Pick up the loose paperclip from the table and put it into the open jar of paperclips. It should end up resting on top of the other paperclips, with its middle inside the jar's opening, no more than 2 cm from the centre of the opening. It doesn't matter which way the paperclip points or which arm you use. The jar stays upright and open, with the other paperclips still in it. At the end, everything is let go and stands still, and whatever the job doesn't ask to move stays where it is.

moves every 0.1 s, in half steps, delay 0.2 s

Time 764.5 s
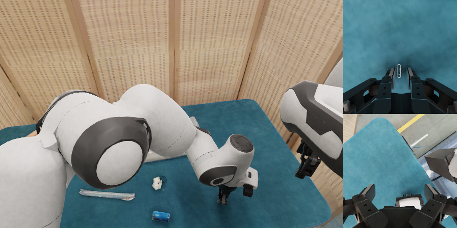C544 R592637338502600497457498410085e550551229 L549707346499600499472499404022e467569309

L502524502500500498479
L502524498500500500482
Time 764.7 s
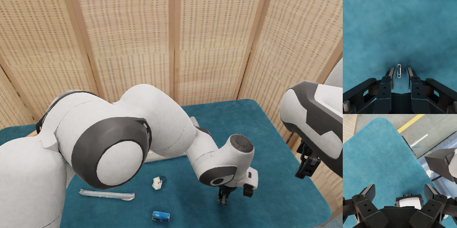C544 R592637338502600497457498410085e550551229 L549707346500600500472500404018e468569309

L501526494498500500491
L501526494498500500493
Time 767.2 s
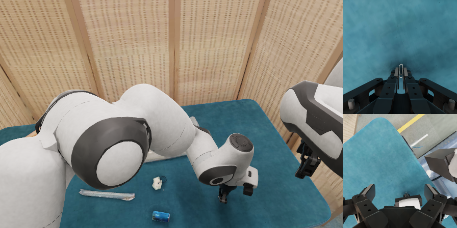C544 R592637338502600497457498410085e550551229 L550705347501600501472501404007e466568308

L342422538
L320434536
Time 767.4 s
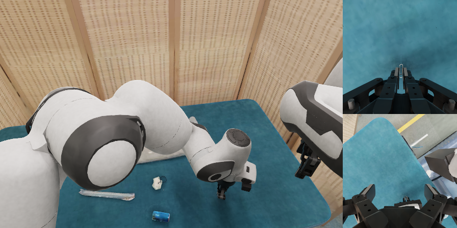C544 R592637338502600497457498410085e550551229 L546701350502600501473502404007e464565307

L314444533
L317456530
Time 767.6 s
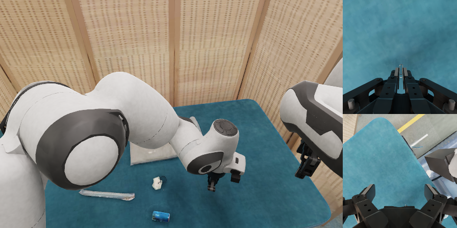C544 R592637338502600497457498410085e550551229 L536696354502600501473502404007e458560304

L323462529
L328470528
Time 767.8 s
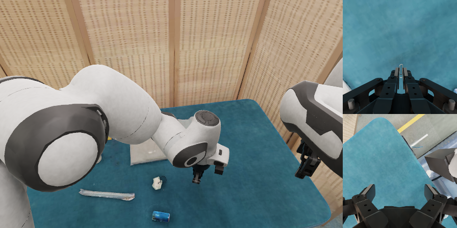C544 R592637338502600497457498410085e550551229 L522692359501600501474501404007e452556300

L331474530
L333480533
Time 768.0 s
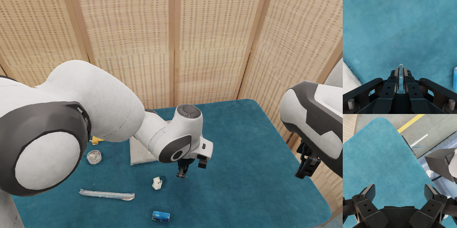C544 R592637338502600497457498410085e550551229 L509690362500600500474500404007e447553297

L334484537
L333490539
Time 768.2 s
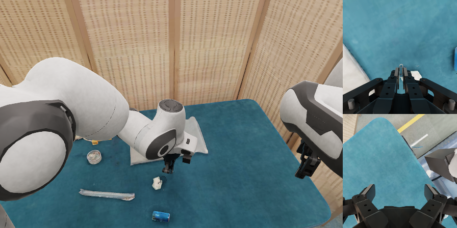C544 R592637338502600497457498410085e550551229 L496688366500600500474500404007e443551294

L335492539
L337498540
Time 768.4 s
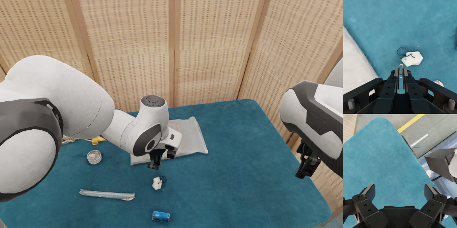C544 R592637338502600497457498410085e550551229 L484688369500600500474500404007e440549292

L339500540
L341506540
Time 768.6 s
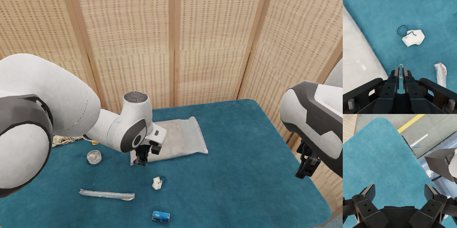C544 R592637338502600497457498410085e550551229 L467687374499600500474500404007e437549291

L345510543
L346518546
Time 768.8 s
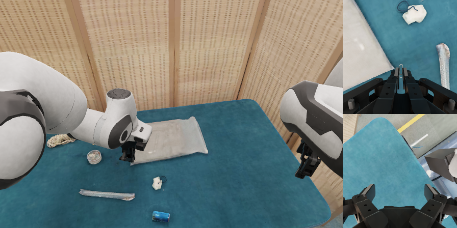C544 R592637338502600497457498410085e550551229 L454687378499600500474500404007e434549291

L350526550
L365538553
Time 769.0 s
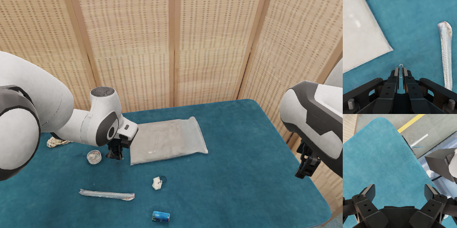C544 R592637338502600497457498410085e550551229 L445687379499600501474500404007e432549291

L378546554496504497493
L407554547496504497493
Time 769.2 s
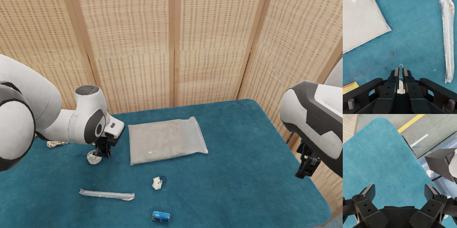C544 R592637338502600497457498410085e550551229 L430688383499600501474501403007e428550294

L430558544498506498493
L459554533498506498493
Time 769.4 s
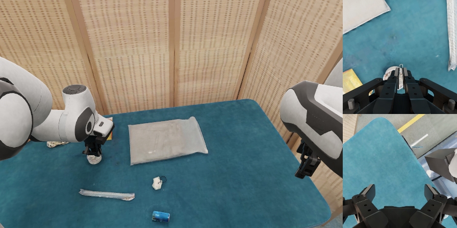C544 R592637338502600497457498410085e550551229 L423690385499600501474500403007e426551296

L479548526498506498493
L490534518498506498493
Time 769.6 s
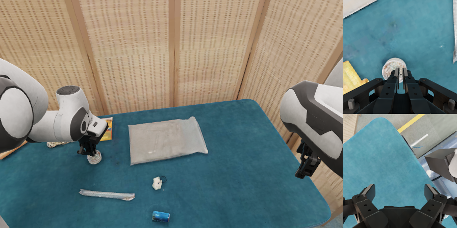C544 R592637338502600497457498410085e550551229 L417694387499600500474500403007e423553300

L495522517500506500493
L495514515
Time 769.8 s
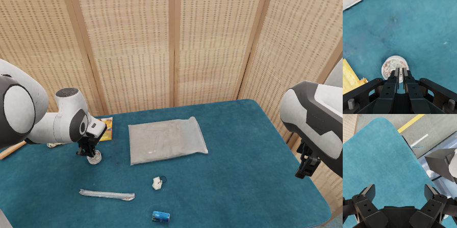C544 R592637338502600497457498410085e550551229 L416697388500600500474500403007e422555303

L495510513
L496510511
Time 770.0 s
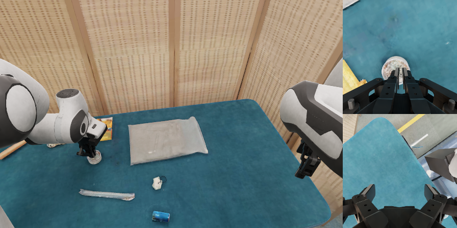C544 R592637338502600497457498410085e550551229 L416697388500600500474500403007e422555303

L496510509
L496510509
